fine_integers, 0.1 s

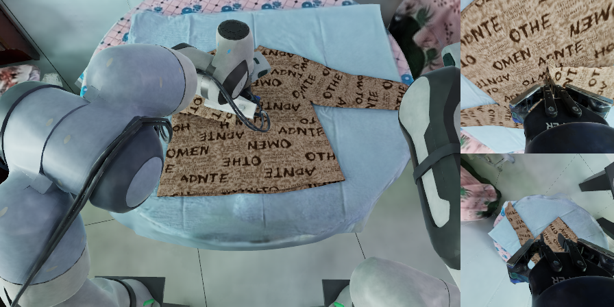R 355 -369 339, 30 -1 -95, -78 57 -25, 42. L 559 11 90, 7 -2 -100, 29 96 0, 10. Camera -5 -4 933, 44 4 -90, 2 -100 -4
35528,-36915,33940,-13313,25378,-2161,4179,55943,1096,9045,4522,30414,-82,963

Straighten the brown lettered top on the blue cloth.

35510,-36906,33950,-13313,25371,-2174,4192,55424,4875,17352,3931,29322,-250,17
